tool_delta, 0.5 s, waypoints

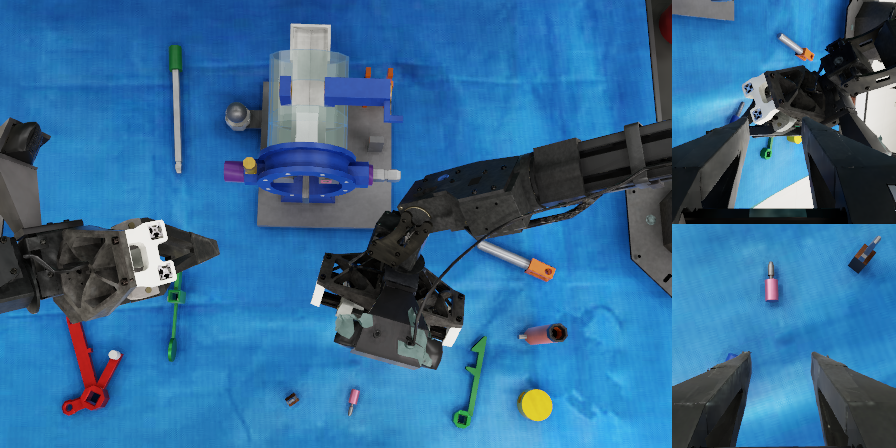R 54 735 22, -20 80 -57, -96 -4 28, 28. L -106 563 97, 75 59 31, 61 -79 3, 22. Camera 809, 2 98 21, 100 -2 0

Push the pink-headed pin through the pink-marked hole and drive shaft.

R502501520510500493501 L500500499500500500499
